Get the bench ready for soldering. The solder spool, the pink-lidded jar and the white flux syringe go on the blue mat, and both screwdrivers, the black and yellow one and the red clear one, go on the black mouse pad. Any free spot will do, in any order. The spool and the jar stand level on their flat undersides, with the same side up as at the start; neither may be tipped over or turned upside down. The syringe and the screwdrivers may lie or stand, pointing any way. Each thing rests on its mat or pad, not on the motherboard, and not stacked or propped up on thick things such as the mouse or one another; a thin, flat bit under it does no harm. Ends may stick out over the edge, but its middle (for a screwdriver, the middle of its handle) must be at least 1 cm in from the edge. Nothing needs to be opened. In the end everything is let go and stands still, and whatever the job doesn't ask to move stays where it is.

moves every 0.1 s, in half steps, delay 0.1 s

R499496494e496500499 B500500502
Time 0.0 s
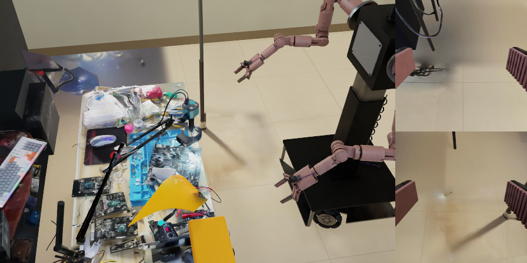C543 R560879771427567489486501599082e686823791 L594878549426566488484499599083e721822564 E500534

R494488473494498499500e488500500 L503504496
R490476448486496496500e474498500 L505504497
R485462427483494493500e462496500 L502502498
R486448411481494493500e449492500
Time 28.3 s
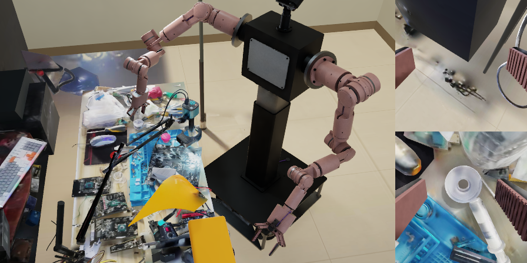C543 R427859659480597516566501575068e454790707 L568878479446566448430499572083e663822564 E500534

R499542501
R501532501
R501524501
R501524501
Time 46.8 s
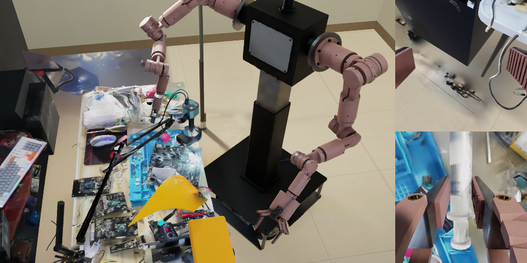C543 R448858653476597505520500598021e456770712 L568855479446566448430499572083e663800564 E500534

R441494452499450501490
R444500457500452500490
R450504460500454500490
R468528475500476500490
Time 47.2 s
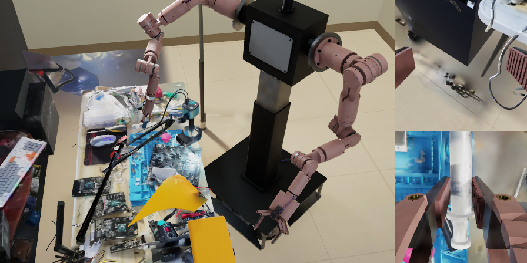C543 R435858642476597494479501598021e454766710 L568855479446566448430499572083e663800564 E500534

R486552492
R499548499
R501534501
R500524500
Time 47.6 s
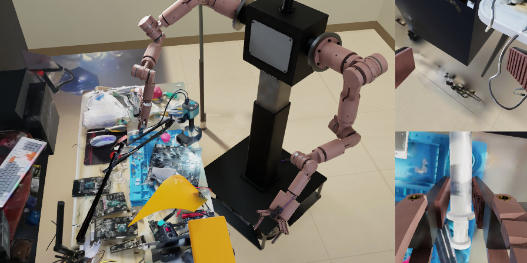C543 R431866640476597492474501596021e455768709 L568855479446566448430499572083e663800564 E500534

R500520500
R501512501500498500514
R501504501500498500513
R500500500500500500510
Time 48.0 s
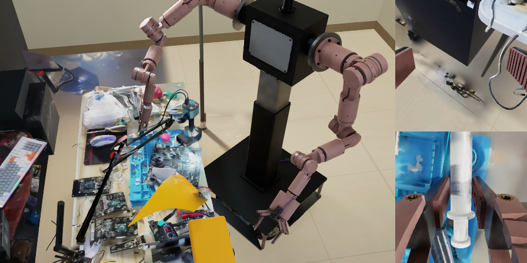C543 R432870640476597492473501596027e457770708 L568855479446566448430499572083e663800564 E500534

hold
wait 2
R500474500
R500450500
R500428497500500503540
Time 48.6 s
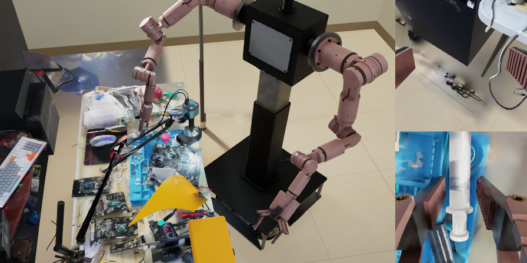C543 R433867640476597493473501596032e456768709 L568855479446566448430499572083e663800564 E500534

R501412499500500503540
R507404496497500509536
R511400494495502517518
R515400495495502517507
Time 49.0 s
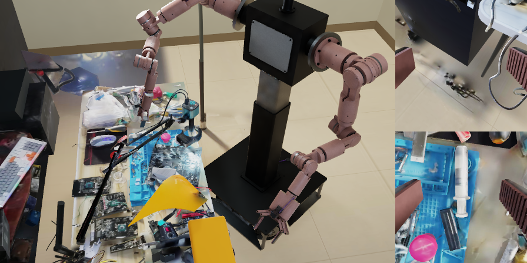C543 R433850640473596493474500597074e451763710 L568855479446566448430499572083e663800564 E500534

R517400494495502517500
R518400493495500517500
R517402494496500516500
R514420494496502513500
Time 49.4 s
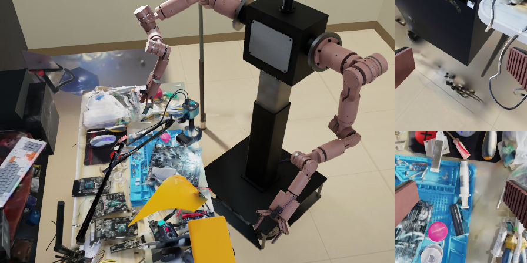C543 R438826640459591490476500597080e448756707 L568855479446566448430499572083e663800564 E500534

R511438494496502510500
R507468496497500506500
R501492496
hold
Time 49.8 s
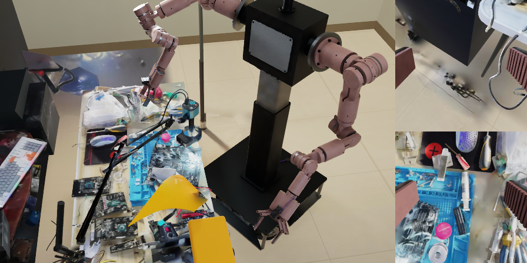C543 R439815639453588488477501597080e448752703 L568855479446566448430499572083e663800564 E500534

hold
hold
hold
hold
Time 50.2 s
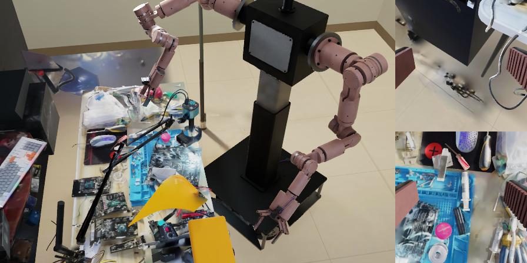C543 R439815639453588488477501597080e448752703 L568855479446566448430499572083e663800564 E500534

hold
hold
hold
hold
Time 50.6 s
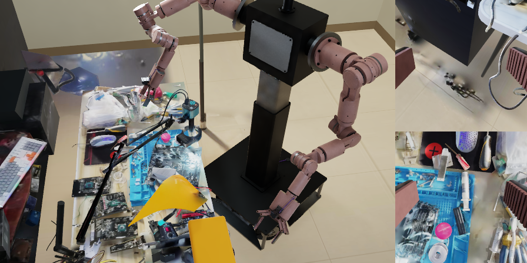C543 R439815639453588488477501597080e448752703 L568855479446566448430499572083e663800564 E500534

hold
hold
hold
hold
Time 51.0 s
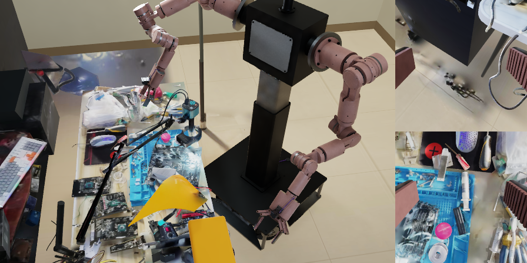C543 R439815639453588488477501597080e448752703 L568855479446566448430499572083e663800564 E500534

done
